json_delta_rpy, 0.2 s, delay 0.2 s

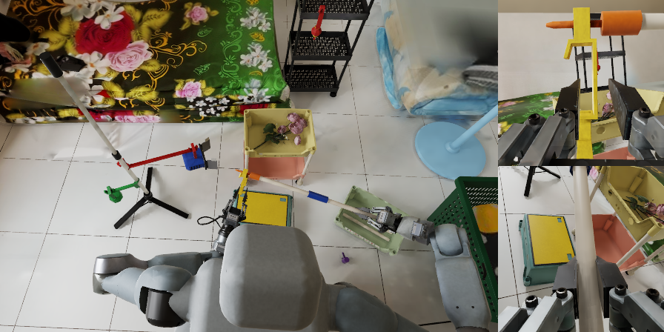R 341 -349 471, 44 74 -51, 89 -27 37, 15. L 408 63 456, 90 -27 33, -25 -96 -9, 25. Camera -48 40 1535, 45 1 -89, 6 -100 2

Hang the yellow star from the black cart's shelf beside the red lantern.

{"right": {"grip": 0.00}, "left": {"position": {"x": -7.1, "y": 2.1, "z": 0.3}}}
